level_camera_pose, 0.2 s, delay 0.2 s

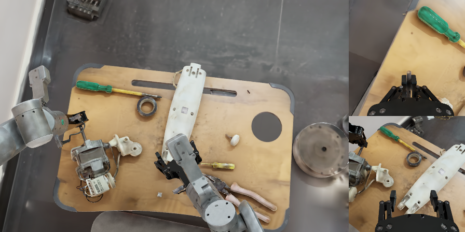R -4 1084 197, -39 62 68, 86 0 50, 60. L -244 1179 288, 17 96 24, 90 -25 36, 7. Camera 1222, 0 97 25, 100 0 0
R499771299461562568586500550060 L439795322517596524590475536007

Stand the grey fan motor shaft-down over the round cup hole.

L436794320511595529578474557000
